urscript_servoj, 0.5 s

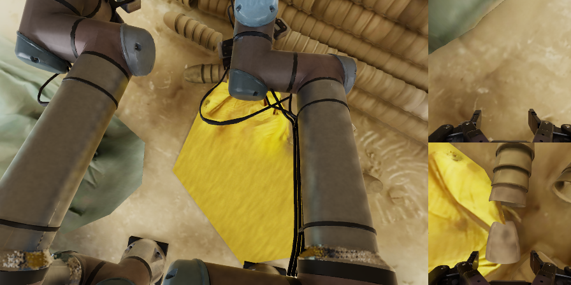R joints 93 -54 83 -121 -94 77, 693 -56 66, 3 -8 -100, 96 28 1, 78. L joints 87 -63 84 -111 -90 61, 663 301 141, -1 -1 -100, 89 46 -1, 72. Camera 425 -35 744, 2 9 -100, 17 -98 -9
servoj([1.6187, -0.9425, 1.4536, -2.1081, -1.6382, 1.3388]) # right
rq_move(29) # right
servoj([1.5240, -1.0942, 1.4667, -1.9343, -1.5654, 1.0604]) # left
rq_move(46) # left

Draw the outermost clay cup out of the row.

servoj([1.6235, -0.9113, 1.4728, -2.1522, -1.6436, 1.3329]) # right
rq_move(43) # right
rq_move(45) # left
